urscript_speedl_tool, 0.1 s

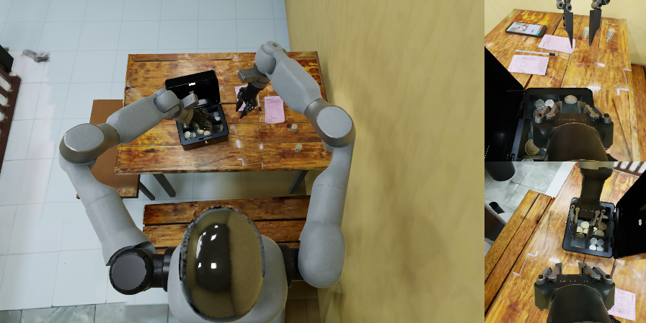R 1 1078 644, -35 92 -17, -44 0 90, 35. L -94 1166 640, 58 80 17, 28 0 -96, 35. Camera 1238, 1 93 37, 100 -1 0

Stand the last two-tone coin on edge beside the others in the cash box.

speedl(in_tool([0.000, 0.000, 0.000, 0.00, 0.00, 0.00]), a=5) # right
rq_move(170) # right
speedl(in_tool([0.034, -0.019, -0.175, -0.02, -0.25, 0.16]), a=5) # left
rq_move(168) # left
